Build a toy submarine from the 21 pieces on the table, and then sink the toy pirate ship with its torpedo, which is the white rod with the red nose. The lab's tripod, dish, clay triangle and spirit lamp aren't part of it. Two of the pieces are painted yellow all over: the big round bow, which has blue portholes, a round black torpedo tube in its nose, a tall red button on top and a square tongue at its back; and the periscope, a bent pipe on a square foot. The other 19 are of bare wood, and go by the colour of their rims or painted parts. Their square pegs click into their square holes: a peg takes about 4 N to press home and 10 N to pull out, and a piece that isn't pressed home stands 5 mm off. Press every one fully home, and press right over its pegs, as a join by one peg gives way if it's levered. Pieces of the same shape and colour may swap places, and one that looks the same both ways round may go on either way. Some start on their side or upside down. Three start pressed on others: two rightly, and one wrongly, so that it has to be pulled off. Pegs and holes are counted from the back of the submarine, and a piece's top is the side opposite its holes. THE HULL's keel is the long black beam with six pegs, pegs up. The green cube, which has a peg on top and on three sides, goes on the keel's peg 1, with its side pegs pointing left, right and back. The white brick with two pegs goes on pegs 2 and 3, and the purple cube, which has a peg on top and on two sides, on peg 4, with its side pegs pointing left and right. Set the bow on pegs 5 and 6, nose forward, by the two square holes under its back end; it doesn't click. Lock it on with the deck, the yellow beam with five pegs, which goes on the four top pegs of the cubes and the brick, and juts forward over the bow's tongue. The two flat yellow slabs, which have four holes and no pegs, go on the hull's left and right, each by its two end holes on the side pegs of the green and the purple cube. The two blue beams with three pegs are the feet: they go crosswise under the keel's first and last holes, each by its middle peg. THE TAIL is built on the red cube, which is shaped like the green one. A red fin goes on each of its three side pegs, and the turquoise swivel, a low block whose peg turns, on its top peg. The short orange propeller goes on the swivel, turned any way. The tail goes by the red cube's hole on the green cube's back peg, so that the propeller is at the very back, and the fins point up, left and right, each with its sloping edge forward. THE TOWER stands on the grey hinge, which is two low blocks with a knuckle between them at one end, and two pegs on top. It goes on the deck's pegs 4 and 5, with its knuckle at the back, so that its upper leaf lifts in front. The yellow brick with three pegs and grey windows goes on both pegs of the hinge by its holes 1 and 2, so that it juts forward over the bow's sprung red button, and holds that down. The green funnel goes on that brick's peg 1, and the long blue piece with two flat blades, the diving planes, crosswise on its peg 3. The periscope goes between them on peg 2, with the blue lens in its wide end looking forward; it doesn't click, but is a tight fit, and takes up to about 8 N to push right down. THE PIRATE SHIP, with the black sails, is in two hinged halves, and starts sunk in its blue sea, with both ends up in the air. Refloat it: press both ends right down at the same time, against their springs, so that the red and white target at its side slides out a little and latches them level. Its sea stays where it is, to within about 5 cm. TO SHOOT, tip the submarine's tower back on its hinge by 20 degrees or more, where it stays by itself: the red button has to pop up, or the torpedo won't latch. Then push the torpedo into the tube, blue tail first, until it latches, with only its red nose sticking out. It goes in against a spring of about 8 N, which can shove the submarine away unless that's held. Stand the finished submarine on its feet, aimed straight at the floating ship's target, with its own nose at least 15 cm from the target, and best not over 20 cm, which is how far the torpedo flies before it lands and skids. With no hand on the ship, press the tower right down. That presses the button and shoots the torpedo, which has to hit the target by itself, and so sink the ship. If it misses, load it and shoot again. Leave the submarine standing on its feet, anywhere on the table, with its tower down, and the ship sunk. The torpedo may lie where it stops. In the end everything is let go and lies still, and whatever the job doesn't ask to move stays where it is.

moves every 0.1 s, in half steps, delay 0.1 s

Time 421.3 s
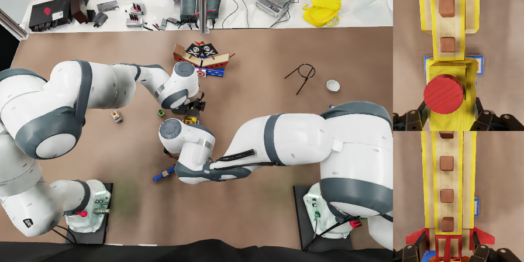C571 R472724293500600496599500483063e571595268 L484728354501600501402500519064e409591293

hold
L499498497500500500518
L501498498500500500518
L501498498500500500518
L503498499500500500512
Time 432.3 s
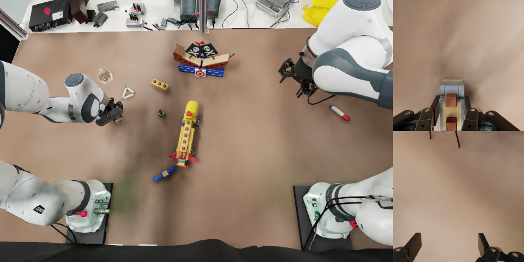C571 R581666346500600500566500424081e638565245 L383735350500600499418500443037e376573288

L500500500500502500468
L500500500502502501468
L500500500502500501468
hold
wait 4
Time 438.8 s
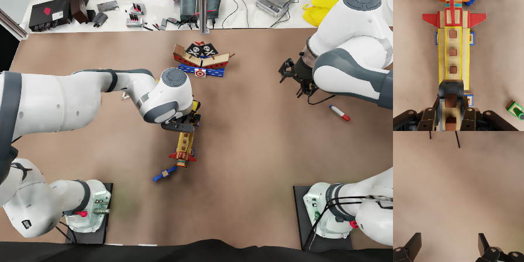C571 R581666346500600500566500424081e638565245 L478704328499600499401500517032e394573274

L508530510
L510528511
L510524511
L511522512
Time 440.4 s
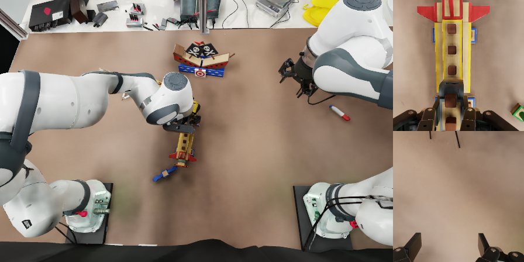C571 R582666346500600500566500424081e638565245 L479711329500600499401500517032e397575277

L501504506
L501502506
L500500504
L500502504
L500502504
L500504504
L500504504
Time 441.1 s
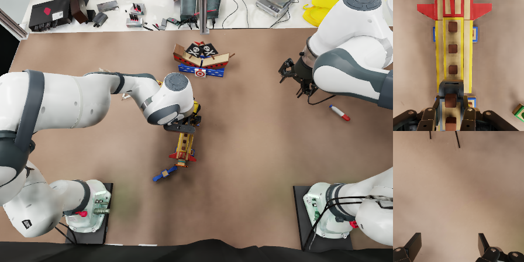C571 R581666346500600500566500424081e638565245 L479712329500600499401500517032e398576278

L499508502
L500510500
L498510499
L498510499
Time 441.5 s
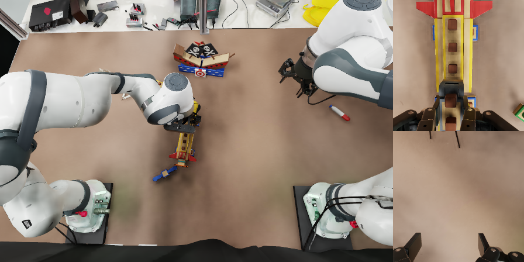C571 R581666346500600500566500424081e638565245 L479713330500600499401500517032e398576278

L497508498
L497510498
L497516498499500502490
L495520497
L493526496
L493532496498500503490
L492538495
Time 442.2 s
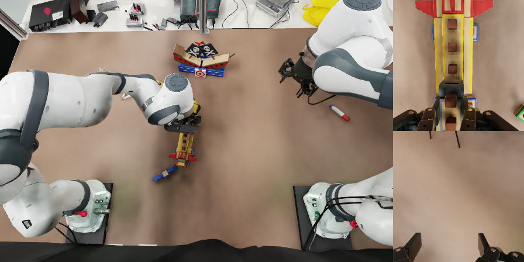C571 R581666346500600500566500424081e638565245 L479714330500600499401501517032e398576279

L492542495
L491544492497500505490
L491546492497500505490
L500500500500500500490
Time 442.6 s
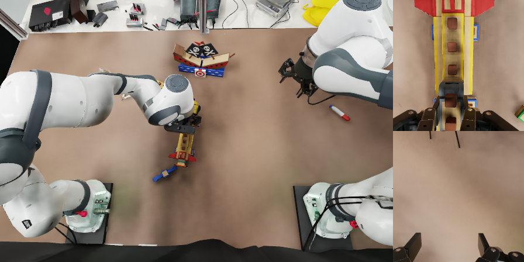C571 R581666346500600500566500424081e638565245 L479715329500600499402500517032e399577279

hold
L500498500
L498498499
L498496496
L498494496
L498494496
L498494496
L498494496
L498492496
L498492496
L498492496500500500518
L498492496500500500518
L498492496500500500518
L498492496500500500511
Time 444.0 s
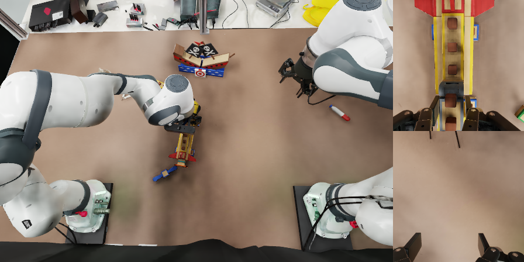C571 R581666346500600500566500424081e638565245 L479715329500600499402500517045e399577279

L498492496
L498494496
L496494495
L496494495
L496494495
L496496495
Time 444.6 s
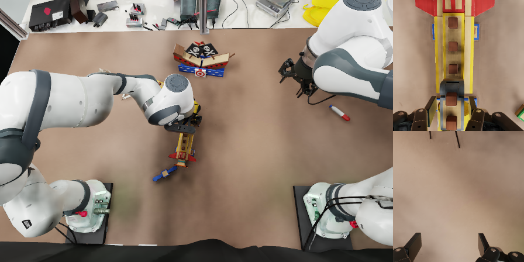C571 R581666346500600500566500424081e638565245 L479714330500600499402501517050e399577279

L494498494
L494500494
L494502494
L494478494
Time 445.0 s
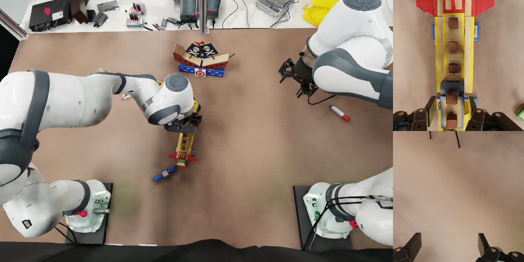C571 R581666346500600500566500424081e638565245 L479714330500600499402501517050e398576279

L496456495
L486418515500494500506
L477390535500488500506
L451412585498464499505
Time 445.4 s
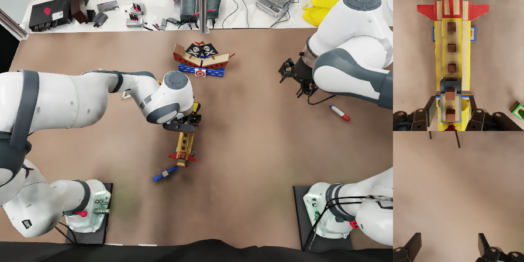C571 R581666346500600500566500424081e638565245 L479710329499600499402500518050e397575277

L432444625499444497500
L418490654499422497500
L416526665497408498500
L423542662497400498500
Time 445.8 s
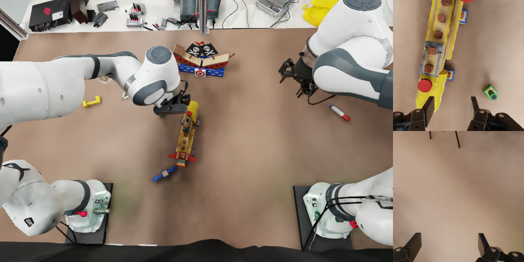C571 R581666346500600500566500424081e638565245 L465698347499600501401499489056e389572276

L435550660497398498500
L443552663498398496500
L444554669498400496500
L447554661499414497500
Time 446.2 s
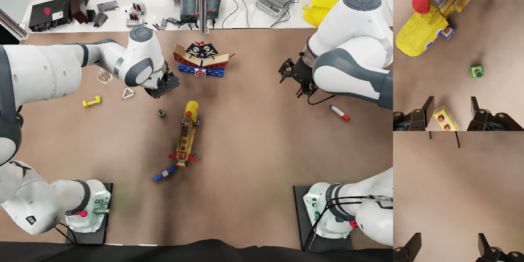C571 R581666346500600500566500424081e638565245 L450702368499600500419499441056e390575284

L449552655499426497500
L462556630498444499500
L472556610498458499500
L491558577498474499500
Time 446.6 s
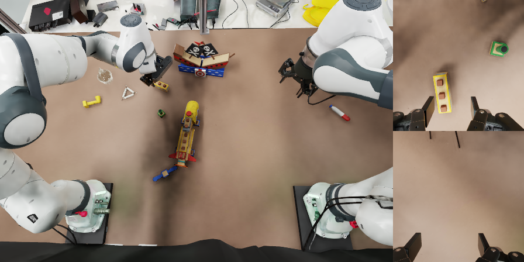C571 R581666346500600500566500424081e638565245 L440708387499600500445500416056e393582294

L505560551498486499500
L513546532499492497500
L517532525
L515518524
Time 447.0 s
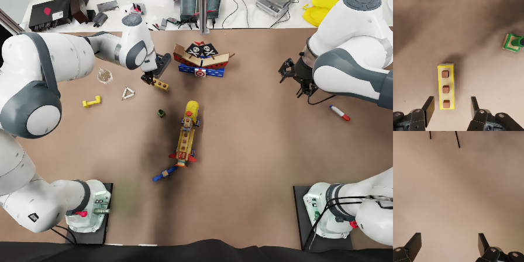C571 R581666346500600500566500424081e638565245 L437714392499600499452498412056e395587299

L516512527
L514512526
L515512524
L512514522
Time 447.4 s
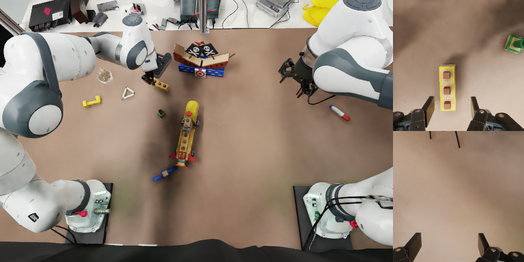C571 R581666346500600500566500424081e638565245 L438714393499600499453499412056e395587300

L505514518
L502510511
L501504506
hold
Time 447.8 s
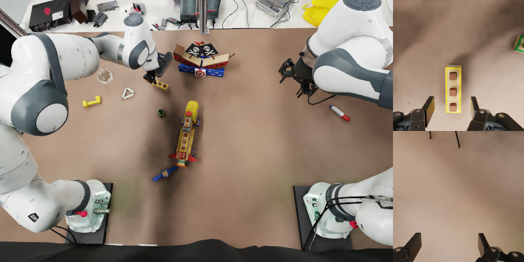C571 R581666346500600500566500424081e638565245 L439716395500600500454500411056e396589302

L499494497
L500494496
L499496494
L497496493
